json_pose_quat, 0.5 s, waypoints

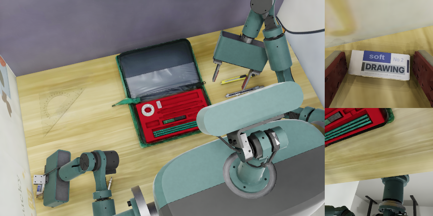R 376 -200 194, -32 38 -87, -53 -83 -18, 86. L 320 450 15, 20 62 -76, 96 -29 1, 49. Camera -129 213 1196, 43 -16 -89, -35 -94 0
{"right": {"position": [0.376, -0.200, 0.194], "rotation": [0.149, -0.934, 0.249, 0.209], "gripper": 0.086}, "left": {"position": [0.320, 0.450, 0.015], "rotation": [0.201, -0.752, -0.561, -0.281], "gripper": 0.049}}

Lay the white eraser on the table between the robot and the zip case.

{"left": {"position": [0.319, 0.444, 0.027], "gripper": 0.034}}
